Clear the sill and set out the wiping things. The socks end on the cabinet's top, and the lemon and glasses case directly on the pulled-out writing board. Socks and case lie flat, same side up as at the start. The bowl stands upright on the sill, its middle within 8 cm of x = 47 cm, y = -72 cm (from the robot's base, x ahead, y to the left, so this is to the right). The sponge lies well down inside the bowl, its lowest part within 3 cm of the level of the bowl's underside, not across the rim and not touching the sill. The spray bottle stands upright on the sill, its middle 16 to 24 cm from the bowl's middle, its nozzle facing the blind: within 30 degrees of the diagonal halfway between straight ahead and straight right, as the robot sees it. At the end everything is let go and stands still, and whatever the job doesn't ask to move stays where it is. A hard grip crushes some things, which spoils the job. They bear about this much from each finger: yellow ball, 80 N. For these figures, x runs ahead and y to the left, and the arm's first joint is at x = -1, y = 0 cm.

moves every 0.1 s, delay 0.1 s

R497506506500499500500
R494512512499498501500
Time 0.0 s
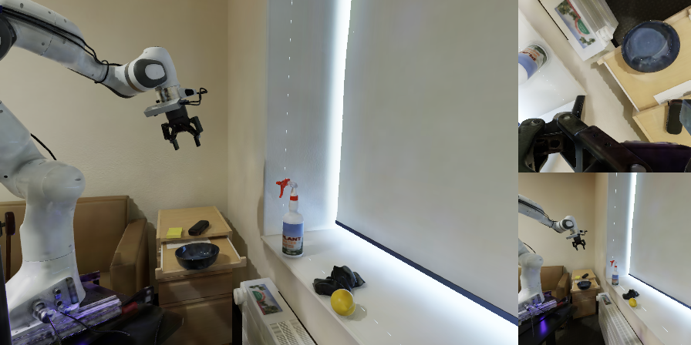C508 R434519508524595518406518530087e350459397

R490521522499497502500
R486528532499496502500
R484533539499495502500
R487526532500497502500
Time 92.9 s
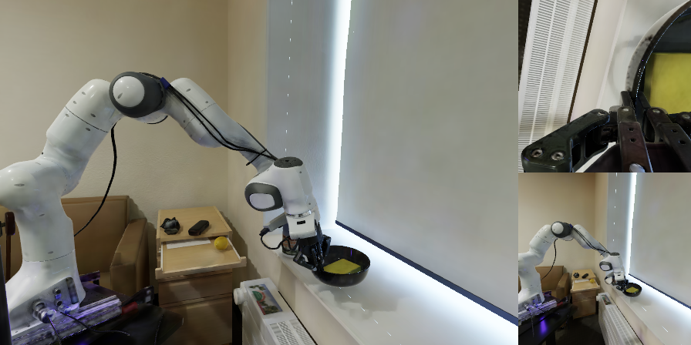C508 R546604440531592523579462548009e426484433

R523510491496506500491
R515511495496503500491
R511512497496502500491
R510508497496502500491
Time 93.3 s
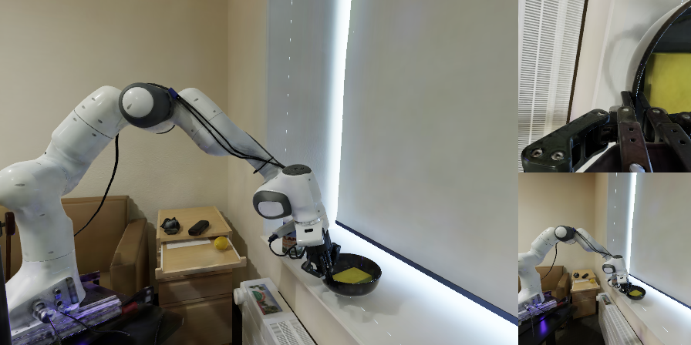C508 R551609438531593521582462544009e430490434

R510505497497502499491
R510503497497502499491
R509502496497502498491
R509500496497502498491
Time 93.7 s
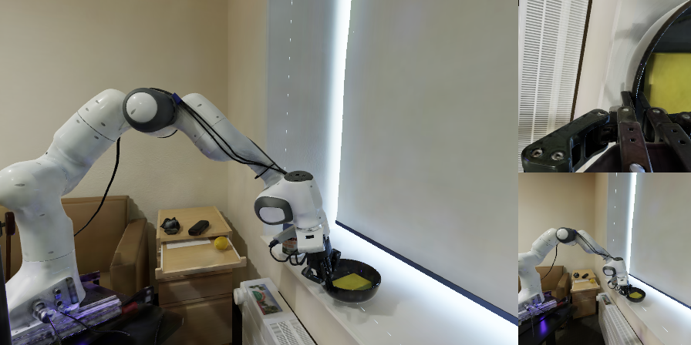C508 R551613438530593520582464544009e432493434

R509501497497502498491
R509502498497502498491
R509503498497502498491
R508503498497502498491
R508503498498502499491
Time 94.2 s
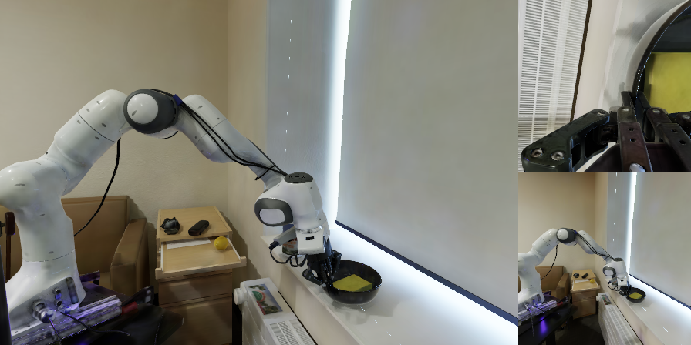C508 R551614438531593520582464544009e432493434

R507503498498502499536
R507503498498501499536
R507503498498502499536
R503505498498501500525
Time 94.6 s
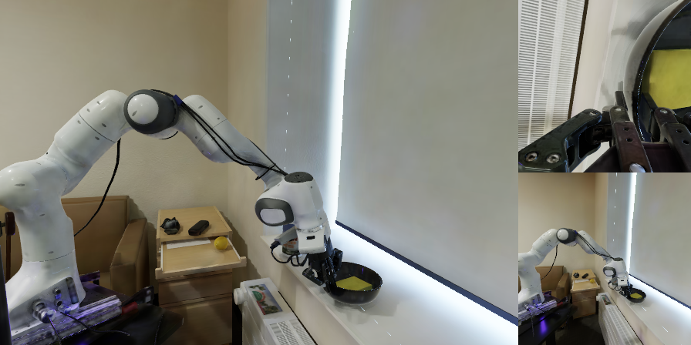C508 R553613438532593520582463544026e432494434

R500506497498501500512
R499505498
R499502498
R499500498
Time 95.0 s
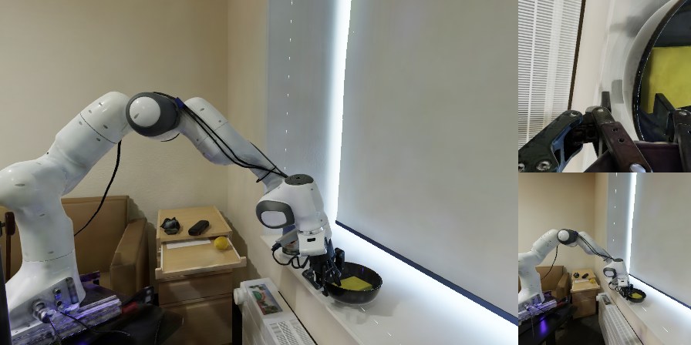C508 R554615438533593519582462543045e433495434

R499498498
R499498498
R498499499
R498499499
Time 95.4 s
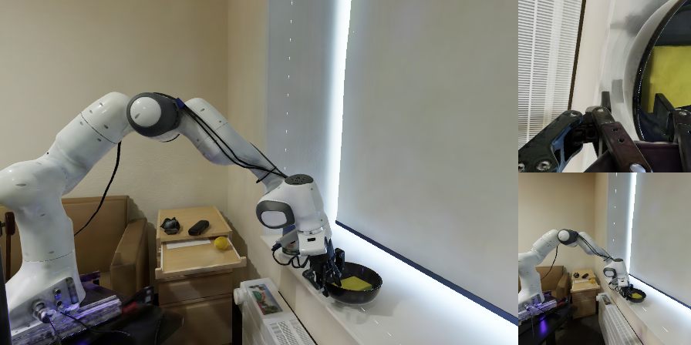C508 R554615437533593518582463543045e433495435

R498499500
R498499500
R498499500
R498499500
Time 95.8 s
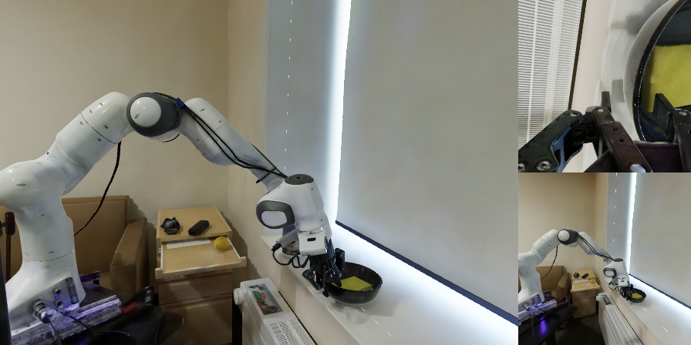C508 R554615437533593517582463543045e433495435

R498499500
R498499500
R498499500
R498499500
R498499500
R498499500
R498499500
R498499500
R498499500
R495491499
R493483497
R486463496
R479445495500501501500
R475432507500505503500
R473426520501509504500
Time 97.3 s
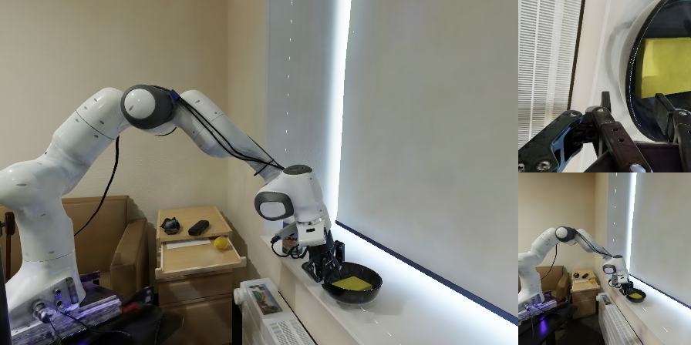C508 R552606435533593517582463543045e429489435

R475428537501513505500
R478433547501516506500
R482440552501518506500
R486444552501518506500
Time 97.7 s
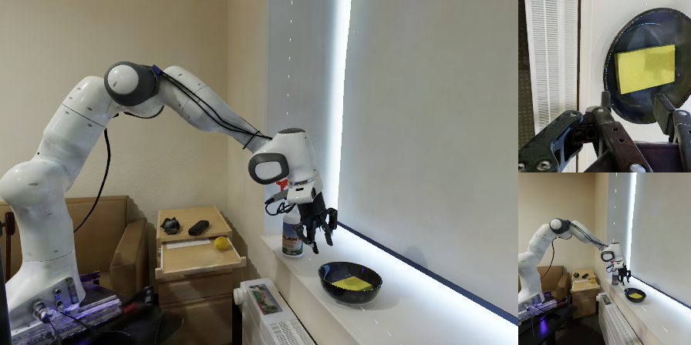C508 R547583445530594513589467530045e418477439

R490446551502519505540
R494444550502519505540
R497441549502519505540
R498439550502518505529
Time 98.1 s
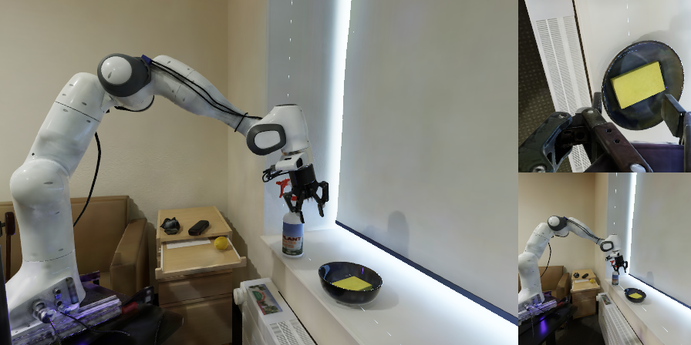C508 R542567460526596509596473510065e410472445

R499438550502518504516
R499437551502518504500
R499440554503519504500
R498443557503520504500
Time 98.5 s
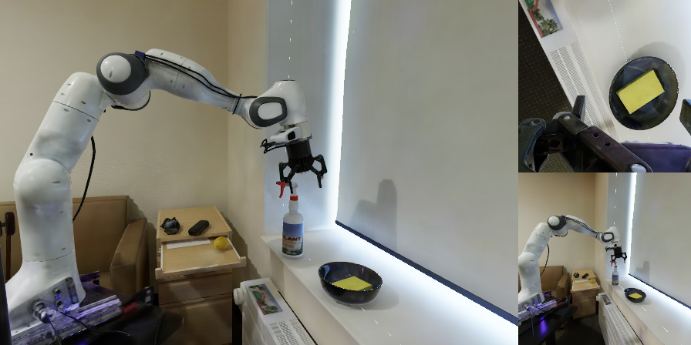C508 R539549474522597507597479489087e407471448

R500456557503519503500
R503470555502517502500
R506483554501516502500
R510495541500510501500
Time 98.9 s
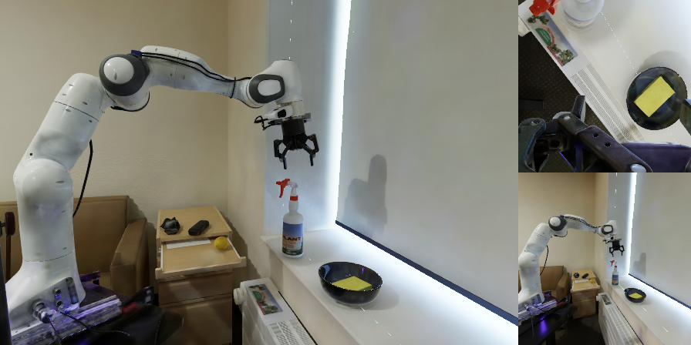C508 R535533488519598508593485468087e407472451

R510503544501510501500
R508507549502511501500
R504508557504513502500
R504507550504508501500
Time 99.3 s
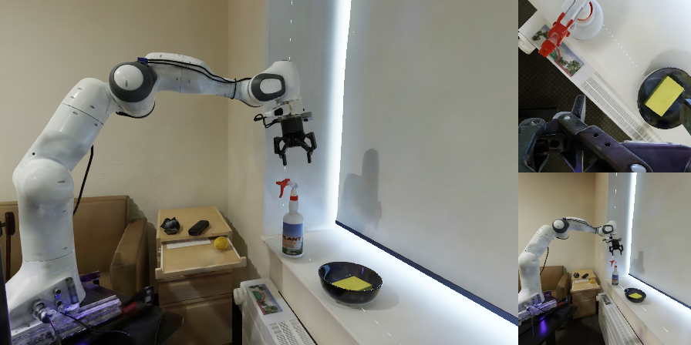C508 R535532497518598505588487454087e410476455

R503508550504508501500
R503510547505507501500
R502510546505507501500
R502510544505506501500
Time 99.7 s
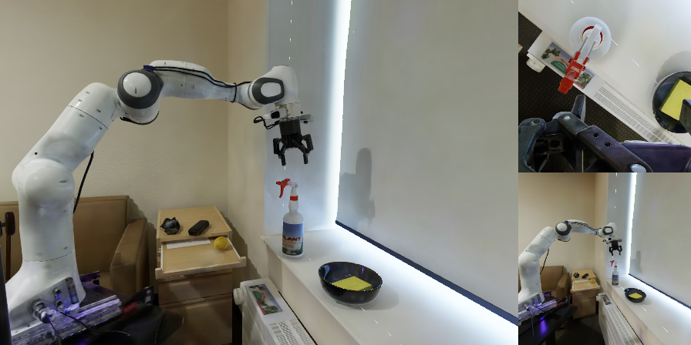C508 R534534507517598505582489444087e412480459

R501509540505505501500
R502508536504503501500
R502508533504502501500
R501507531504501501500
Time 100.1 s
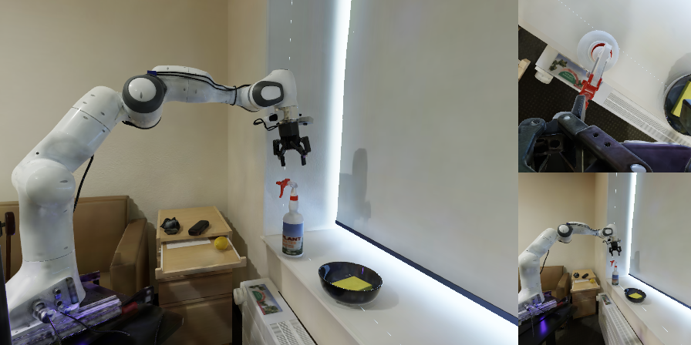C508 R533535513517598506577490437087e413483462

R501507530504500501500
R501507530504500501500
R500507530504500501500
R501507529504500500500
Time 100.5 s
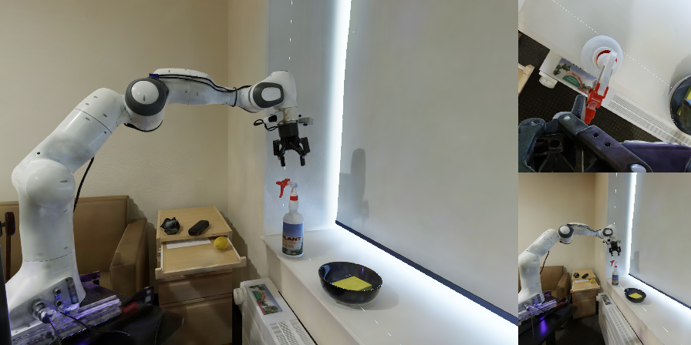C508 R533536516517598506575491435087e414485463

R501507526504499500500
R501507523504498500500
R501506522504497500500
R502505521504497500500
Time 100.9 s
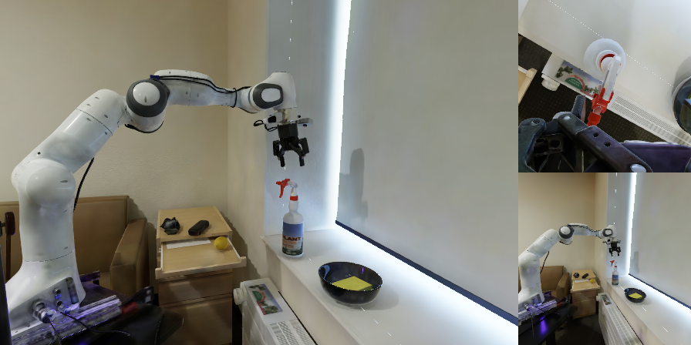C508 R533536518517598506574491433087e415486464

R502505521504497500500
R503505518502497500500
R503504512
R503503506
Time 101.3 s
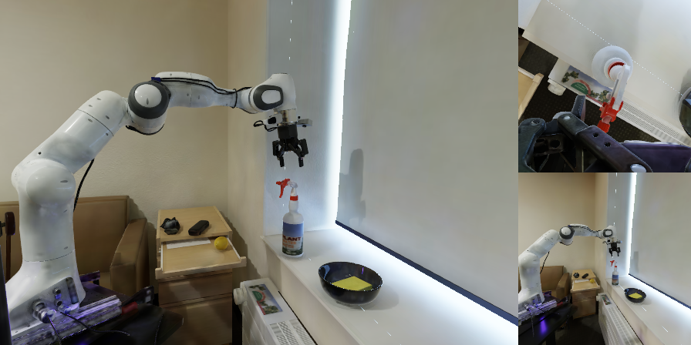C508 R533537522516598509575494434087e415487464

R502500501
R501498497
R500497495
R499497495
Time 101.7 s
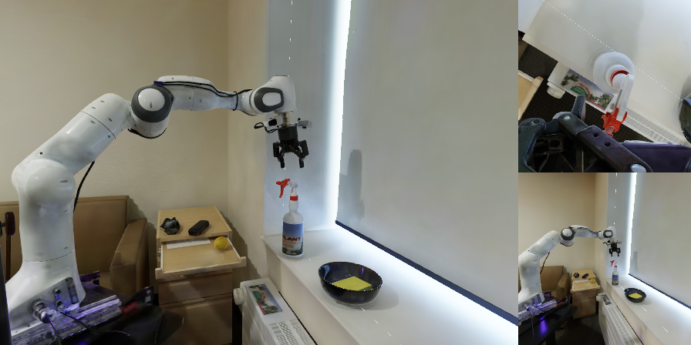C508 R534538524517598509575493435087e417490465

R498499497
R498500499
R497500500
R497500500
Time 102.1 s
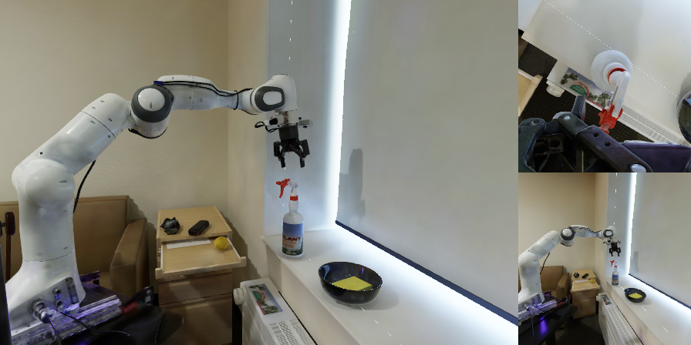C508 R534538523516598509576493435087e417490465

R498500500
R498500500
R502503502501502500487
R506506504501503501487
R508521504500504502483
R510535504499504503495
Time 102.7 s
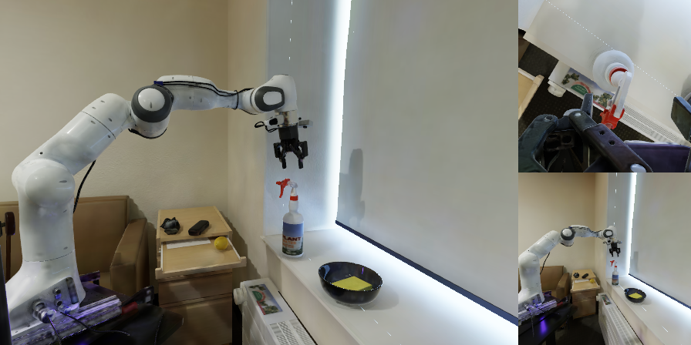C508 R534538523515598510576494435074e417490465

R511533503499504502500
R510534503498504502500
R509531503498504501500
R507520504499504500500
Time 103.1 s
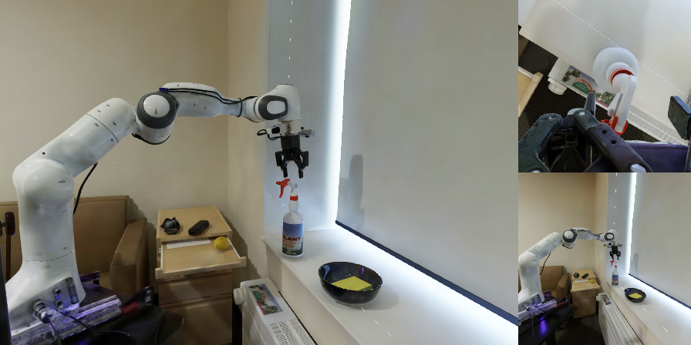C508 R535548523512599507575496434070e420495466

R506517504500503500500
R506515504500503500500
R507514503500503500500e505515505
R507515503500503500500
